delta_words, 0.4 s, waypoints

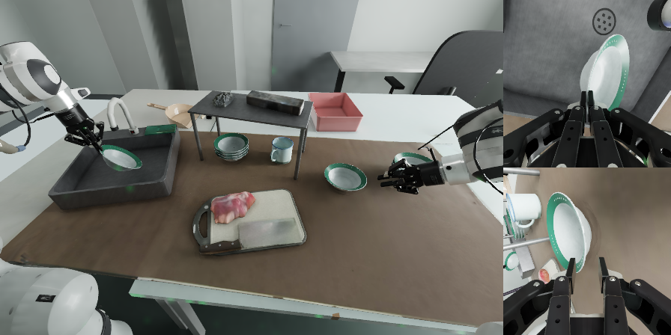R 457 547 554, -69 61 40, 52 80 -31, 30. L -571 447 648, 16 99 3, 86 -15 49, 5. Camera 623, -1 65 76, 100 2 0

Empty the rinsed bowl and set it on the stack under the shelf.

R right 0 tipaway 0 open 1 L right 44 away 5 tipaway 14 cw 5 tipright 24 close 4
